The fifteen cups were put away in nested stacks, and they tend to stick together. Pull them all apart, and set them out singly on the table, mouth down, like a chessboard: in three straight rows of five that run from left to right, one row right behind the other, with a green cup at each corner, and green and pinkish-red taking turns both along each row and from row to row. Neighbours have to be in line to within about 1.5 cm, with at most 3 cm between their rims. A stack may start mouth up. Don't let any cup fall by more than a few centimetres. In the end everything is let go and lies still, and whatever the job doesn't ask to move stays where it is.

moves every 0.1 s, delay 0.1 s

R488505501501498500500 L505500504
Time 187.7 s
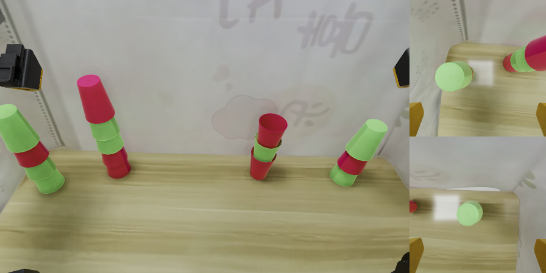C545 R597561345498589545600500505094 L420559334496588547600500508094

R476510503502495501500 L511501507500502500500
R466512503503493501500 L514501510500503500494
R462509502505493502500 L515501512501503500494
R461508501506493502500 L515500513
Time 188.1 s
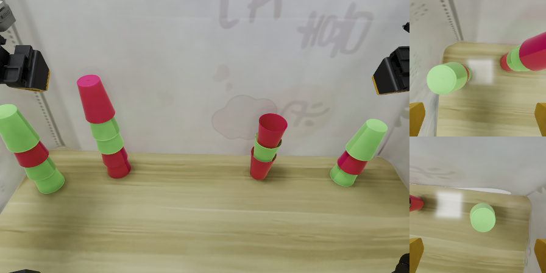C545 R587566346492589546599501515094 L424560336498589546600500505089

R462510501506493502500 L516499513501502500493
R463511501505493502500 L516500513501502500493
R463511501505493502500 L516498515502503500500
R474506500504496502500 L512496512502502500500
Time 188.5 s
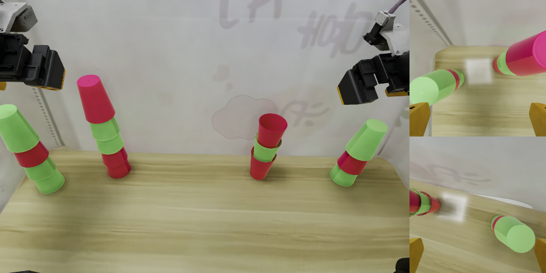C545 R572572348484586548596501529094 L430561339500589545600500500082

R474506500504495502500 L514495512502502500500
R471506502506494502500 L517493515503503500500
R464509502506491502500 L520491517505504500500
R475506500504494502500 L514489515505502500500
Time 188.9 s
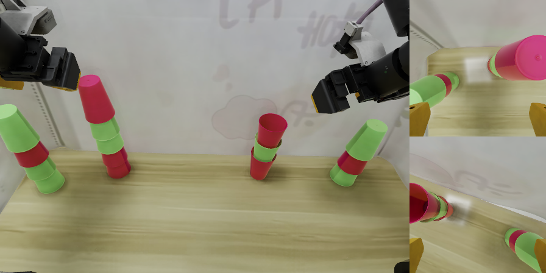C545 R561576349477584550592501539094 L435563343502590544600500495082

R474506501504495502500 L514489514505502500500
R469508503505494502500 L517490516505503500500
R464511502504492502500 L520490517505504500500
R474511502502495501500 L515490515504502499500
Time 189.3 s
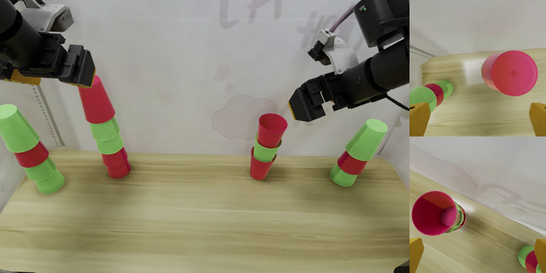C545 R550579349470580552587501549094 L440564346504590544600500491082

R478511503501497500500 L513489513504501499500
R480509503501498500500 L512489513505501500500
R481508503501498501500 L512489512505502500500
R485508503501498501500 L510489511505501500500
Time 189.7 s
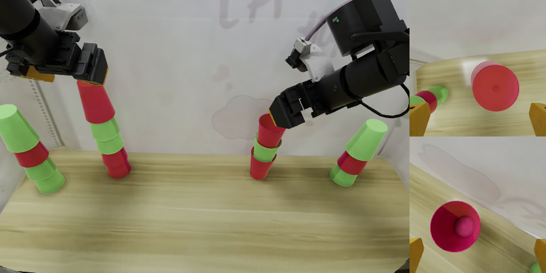C545 R544581350467580551585501553094 L443564348505590544599500489082

R487506502 L508489510504501499500
R489505501501499500500 L508489509504501499500
R490504502 L507489509504501499500
R491504502501500501500 L508489508504501499500
